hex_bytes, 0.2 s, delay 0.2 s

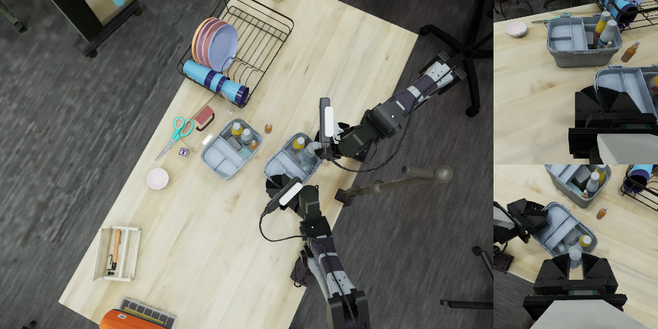R 219 1056 263, -57 82 2, 1 -1 100, 24. L 75 1152 165, -59 51 62, 73 1 69, 5. Camera 1244, -1 98 19, 100 1 0

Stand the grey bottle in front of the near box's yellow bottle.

7A182289F7FB7FD806FFF800800800800800800FFF
